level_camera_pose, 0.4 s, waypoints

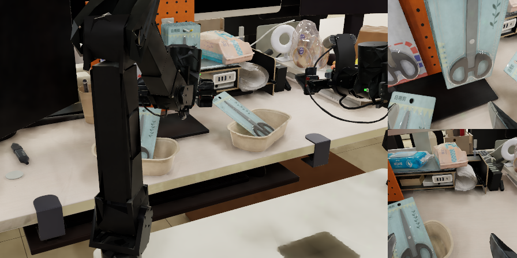R 278 347 1100, -48 13 87, 88 10 47, 88. L -48 369 1049, -15 30 94, 99 6 14, 89. Camera 517, 0 40 92, 100 0 0
R570587525452513587588510547088 L488592512485530594599506514089

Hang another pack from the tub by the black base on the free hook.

R570587525452513587588510547089 L469610501507569572600500491089
